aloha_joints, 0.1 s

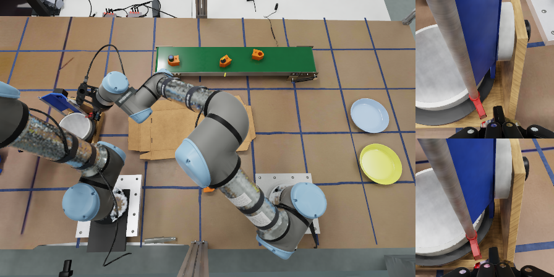R joints 140 -39 69 -152 -69 -28, 397 458 83, 6 59 -80, 100 -10 0, 0. L joints -17 -101 -116 -87 83 171, 253 639 87, -6 -60 -80, -99 11 0, 1. Camera -30 -29 987, 31 -1 -95, -1 -100 1
[-0.302, -1.765, -2.019, -1.521, 1.449, 2.992, 0.01, 2.446, -0.682, 1.206, -2.649, -1.197, -0.483, 0.00]

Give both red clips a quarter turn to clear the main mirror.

[-0.327, -1.789, -1.989, -1.525, 1.436, 2.970, 0.00, 2.456, -0.711, 1.257, -2.678, -1.202, -0.473, 0.00]
